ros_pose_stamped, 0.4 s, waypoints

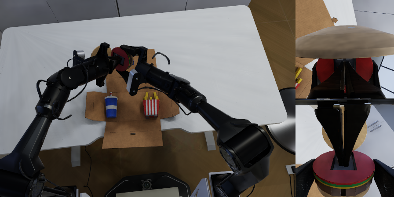R 421 43 211, 62 77 -15, 53 -27 81, 82. L 418 61 219, 59 -57 -57, 52 -28 81, 0. Camera 31 -22 854, 36 -2 -93, -7 -100 -1
right_pose: {position: {x: 0.4214, y: 0.0429, z: 0.2106}, orientation: {x: 0.457, y: 0.604, z: 0.653, w: 0.018}}
right_gripper: {position: 0.0816}
left_pose: {position: {x: 0.4178, y: 0.0607, z: 0.2186}, orientation: {x: 0.785, y: 0.412, z: 0.147, w: 0.439}}
left_gripper: {position: 0.0000}

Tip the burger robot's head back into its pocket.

right_pose: {position: {x: 0.4211, y: 0.0432, z: 0.2104}, orientation: {x: 0.454, y: 0.603, z: 0.656, w: 0.018}}
right_gripper: {position: 0.0415}
left_pose: {position: {x: 0.3911, y: 0.0848, z: 0.2423}, orientation: {x: 0.786, y: 0.411, z: 0.144, w: 0.439}}
